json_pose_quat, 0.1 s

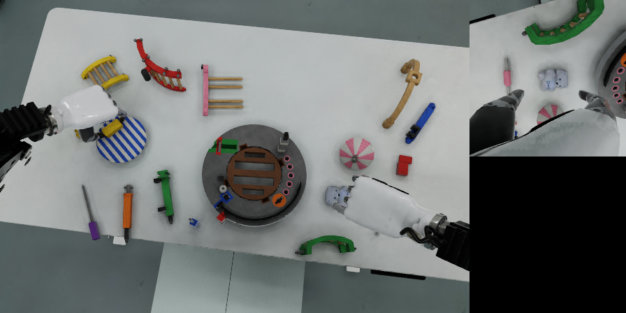R 303 -221 81, 7 0 -100, 27 96 2, 68, tips -26 121 206, -29 199 210, -39 127 163, -60 130 156, -82 134 150. L 461 324 5, -12 -13 -98, 73 -68 0, 45, tips 28 107 189, 29 187 199, 37 127 148, 58 132 142, 80 136 135. Camera 184 -1 773, 29 4 -96, 9 -100 -1
{"right": {"position": [0.303, -0.221, 0.081], "rotation": [0.034, 0.136, 0.990, 0.003], "gripper": 0.068, "thumb": [-0.026, 0.121, 0.206], "index": [-0.029, 0.199, 0.210], "middle": [-0.039, 0.127, 0.163], "ring": [-0.060, 0.130, 0.156], "little": [-0.082, 0.134, 0.150]}, "left": {"position": [0.461, 0.324, 0.005], "rotation": [0.037, 0.913, 0.399, -0.081], "gripper": 0.045, "thumb": [0.028, 0.107, 0.189], "index": [0.029, 0.187, 0.199], "middle": [0.037, 0.127, 0.148], "ring": [0.058, 0.132, 0.142], "little": [0.080, 0.136, 0.135]}}

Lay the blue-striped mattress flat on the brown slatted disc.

{"right": {"position": [0.302, -0.221, 0.080], "gripper": 0.072, "thumb": [-0.026, 0.122, 0.205]}, "left": {"position": [0.462, 0.322, 0.006], "rotation": [0.039, 0.914, 0.397, -0.080], "gripper": 0.000, "index": [0.029, 0.187, 0.200]}}
